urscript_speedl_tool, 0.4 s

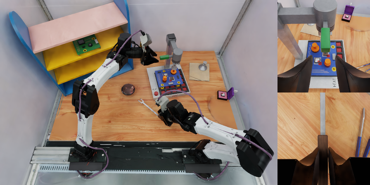R 101 894 375, -51 70 50, 72 2 70, 16. L 66 678 636, 97 17 16, 16 0 -99, 41. Camera 966, -3 85 52, 100 4 0

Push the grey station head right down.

speedl(in_tool([-0.068, -0.019, 0.072, 0.03, -0.05, -0.05]), a=5) # right
rq_move(255) # right
speedl(in_tool([0.000, 0.000, 0.001, 0.00, 0.00, 0.00]), a=5) # left
rq_move(138) # left
